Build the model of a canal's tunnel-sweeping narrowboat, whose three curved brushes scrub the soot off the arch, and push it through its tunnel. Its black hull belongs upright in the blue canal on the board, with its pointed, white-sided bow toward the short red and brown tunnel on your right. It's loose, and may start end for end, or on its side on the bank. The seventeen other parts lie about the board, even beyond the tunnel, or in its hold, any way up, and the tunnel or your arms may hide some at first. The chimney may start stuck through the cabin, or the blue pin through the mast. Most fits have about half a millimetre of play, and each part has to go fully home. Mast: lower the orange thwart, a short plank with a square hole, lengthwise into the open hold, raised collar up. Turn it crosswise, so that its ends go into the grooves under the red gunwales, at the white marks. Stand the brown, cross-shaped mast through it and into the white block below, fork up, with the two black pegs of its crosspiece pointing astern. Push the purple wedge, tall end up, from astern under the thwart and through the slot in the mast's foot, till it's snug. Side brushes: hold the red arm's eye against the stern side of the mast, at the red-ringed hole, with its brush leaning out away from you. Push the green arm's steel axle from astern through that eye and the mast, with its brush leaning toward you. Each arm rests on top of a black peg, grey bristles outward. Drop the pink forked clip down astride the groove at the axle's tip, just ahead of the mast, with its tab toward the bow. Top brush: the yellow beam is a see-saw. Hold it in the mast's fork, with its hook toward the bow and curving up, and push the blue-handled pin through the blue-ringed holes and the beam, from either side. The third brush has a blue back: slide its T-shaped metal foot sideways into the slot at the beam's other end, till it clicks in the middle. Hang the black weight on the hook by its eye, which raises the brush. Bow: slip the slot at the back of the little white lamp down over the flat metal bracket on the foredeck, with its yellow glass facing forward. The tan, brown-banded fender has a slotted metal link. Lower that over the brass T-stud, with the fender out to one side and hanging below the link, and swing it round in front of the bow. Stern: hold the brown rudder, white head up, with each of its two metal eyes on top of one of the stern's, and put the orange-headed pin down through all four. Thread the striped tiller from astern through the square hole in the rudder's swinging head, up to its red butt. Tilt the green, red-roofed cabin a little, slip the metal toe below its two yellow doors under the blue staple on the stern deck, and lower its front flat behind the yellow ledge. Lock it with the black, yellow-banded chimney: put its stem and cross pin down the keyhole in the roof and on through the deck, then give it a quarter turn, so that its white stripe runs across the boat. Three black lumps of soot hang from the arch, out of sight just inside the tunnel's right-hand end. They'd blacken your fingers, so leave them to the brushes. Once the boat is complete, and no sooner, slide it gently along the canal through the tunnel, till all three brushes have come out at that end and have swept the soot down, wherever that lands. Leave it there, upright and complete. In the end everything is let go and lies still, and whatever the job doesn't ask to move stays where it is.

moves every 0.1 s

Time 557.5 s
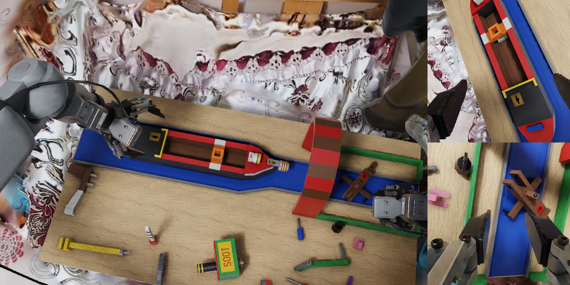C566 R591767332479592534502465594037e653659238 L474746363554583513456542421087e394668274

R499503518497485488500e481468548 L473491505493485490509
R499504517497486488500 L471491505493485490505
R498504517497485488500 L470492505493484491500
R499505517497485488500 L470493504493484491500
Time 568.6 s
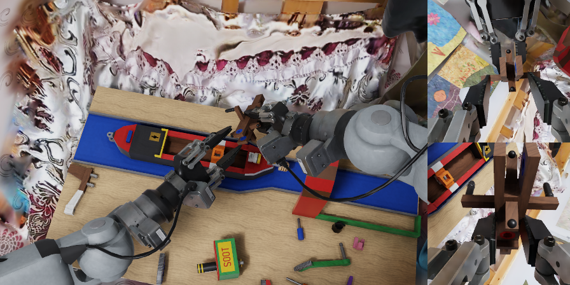C566 R520717359445567550454426550023e631638270 L515710347569505572546574451038e383687252

L506502505
L508503507
L507502508499500499500
L506501507
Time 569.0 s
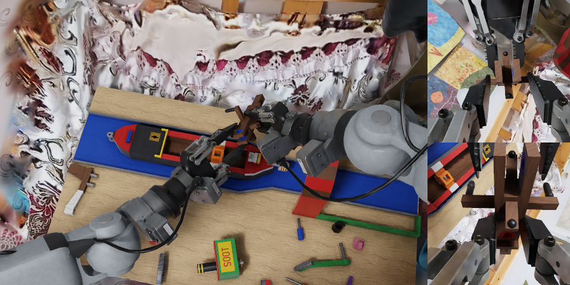C566 R520717359445567550454426550023e631638270 L518711349570505572546573450038e385688256

L505500507
L503499505
L503499504
L504499505
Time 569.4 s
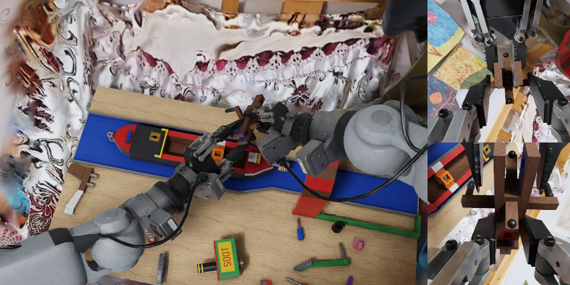C566 R520717359445567550454426550023e631638270 L520712351570505571546573450038e386689259

L504499505
L503499505
L502499503500499500462
L500498502500499500462
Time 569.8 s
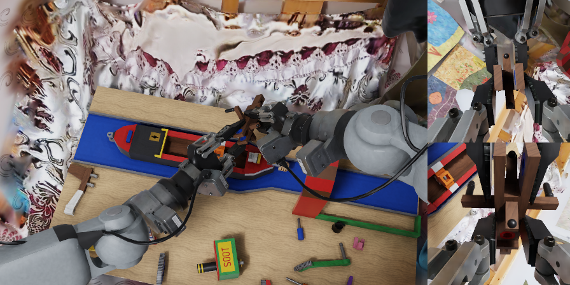C566 R520717359445567550454426550023e631638270 L521712353569505572546573450025e387689261

L500498500500500500474
L501498499500500500478
L501498499500500500478
L500499499500500500478
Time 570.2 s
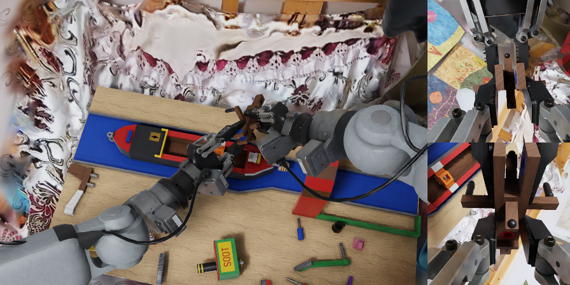C566 R520717359445567550454426550023e631638270 L521712353569505572546573450023e387689261

hold
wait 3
R501500500500500500515
R501500500500500500515
R500500500500500500513
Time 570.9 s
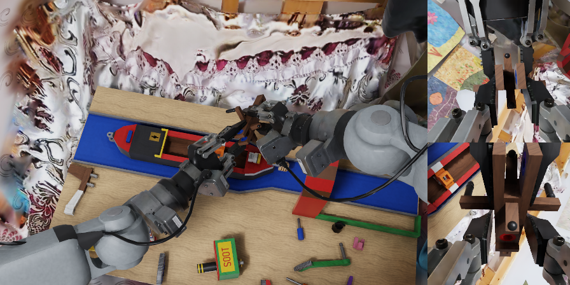C566 R520717359445567550454426550034e631638270 L521711352569505572546573450023e387689261

L499501502
L499501502
L499501501
hold
R503497498
R505494495
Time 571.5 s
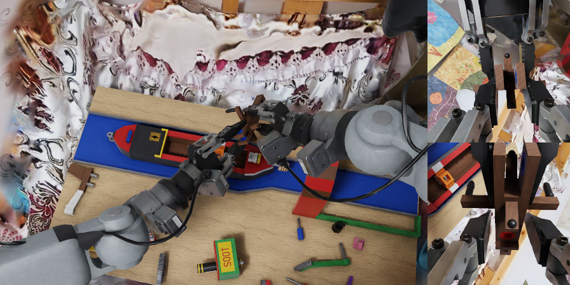C566 R520716359445567550454426550036e632638269 L521711352569505572546573450023e387689261

R508490492
R509488490
R508488491
R506490493
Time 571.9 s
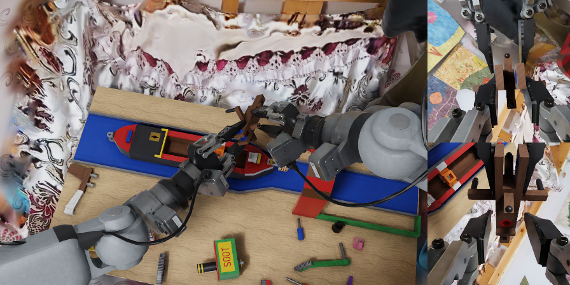C566 R524712355445567550454426550036e635638265 L521711352569505572546573450023e387689261

R503495496
R501499498
hold
hold
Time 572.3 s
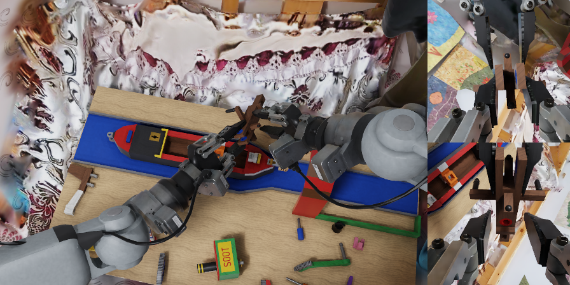C566 R524711355445567550454426550036e636638263 L521711352569505572546573450023e387689261

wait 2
R504495496499501501500 L499503501497502502490
R507491493499501502500 L498506502494503505490
R515487490495504507500 L495507507491504507490
R520486487491507512500 L494508508489505509490
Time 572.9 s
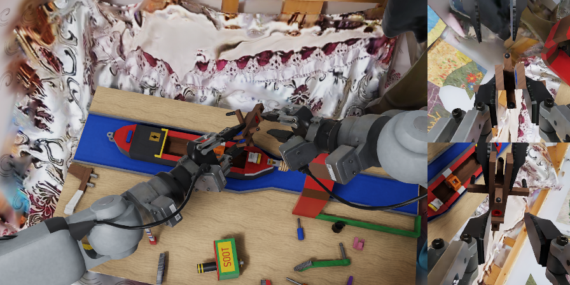C566 R528708351443566548462426556036e640641258 L520716353572520566537570439023e386687260

R528488490491509513521 L491509511488505510490
R532493491491509513521 L491509512488505510490
R535497493490509513536 L491510513489505509490
R536499495490509513526 L492511513489505509490
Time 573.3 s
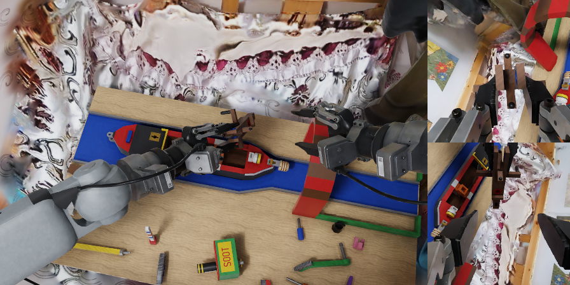C566 R541705347437562546483431570068e650651246 L517723356573542554522560423023e387683262

R525499499494506508516 L494507511493503506490
R525501500495506508515 L494506511494503506490e506502511
R530501498493507510512 L494513508490505508490e508502515
R528503500493506508509 L495509510493503505490
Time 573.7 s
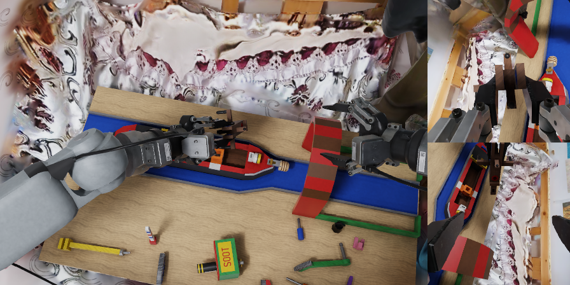C566 R552706347433558546498437578087e654659237 L515727359571555544512552415023e389682268

R527502501494506509500 L494509511493503505490
R532503500492508511500 L493515509489505508490
R526504501494507508500 L494510510492503506490
R523503501494506508500 L493511511492503506490
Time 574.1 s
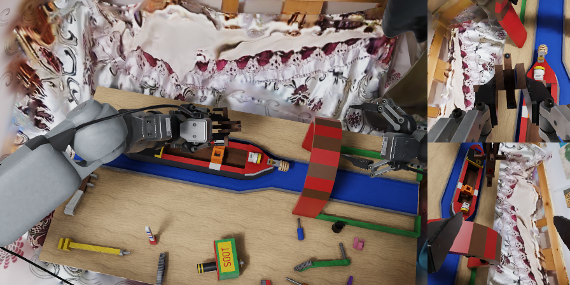C566 R562706346430554547513445583089e656666231 L512732361568566532503541409023e394680275

R527503498491508512500 L493519508488505509490
R529504500491509511500 L492520512487505510490
R521503500493507509500 L492519512488505510490
R510501500496503505500 L492520511487505511490
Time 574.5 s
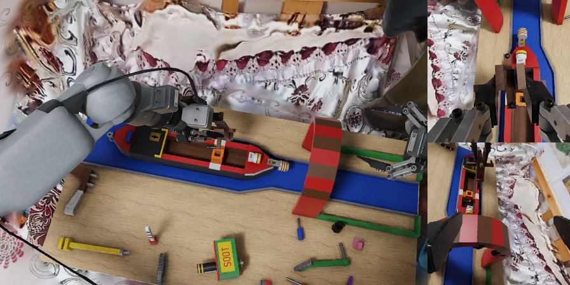C566 R570707346427549548527457586089e657672226 L510741363560579513490523403023e402678285

R505502501 L494519509488505510490
L496512509493502506490e520502518
L496511506494502505490e518503514
L498511502492503505490
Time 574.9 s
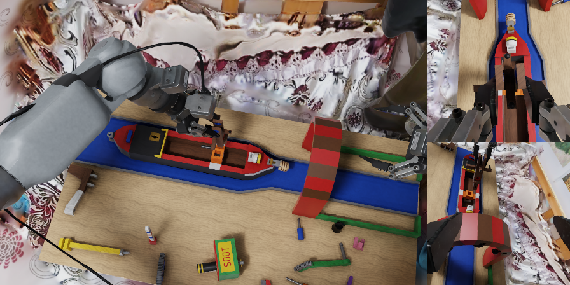C566 R571707346427549548528458586089e657672226 L508746365553585499484509402023e411677293

L500511502493503505490
L498508504495502505490
L498504502497501503490
L499504502
